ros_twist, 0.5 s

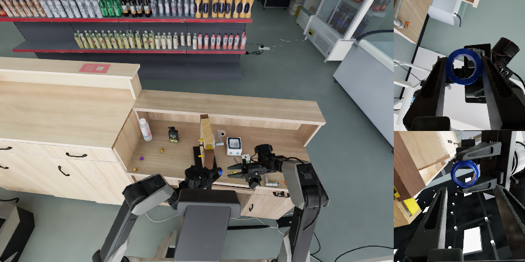R 332 -138 274, 1 94 -33, -93 13 35, 45. L 337 -89 260, 59 -78 -21, 35 1 94, 32. Camera -59 5 1013, 65 1 -76, 1 -100 0

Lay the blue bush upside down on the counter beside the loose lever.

right_twist: {linear: {x: 0.000, y: 0.000, z: 0.000}, angular: {x: 0.00, y: 0.00, z: 0.00}}
right_gripper: {position: 0.045}
left_twist: {linear: {x: -0.001, y: -0.002, z: -0.001}, angular: {x: 0.00, y: 0.00, z: 0.00}}
left_gripper: {position: 0.000}
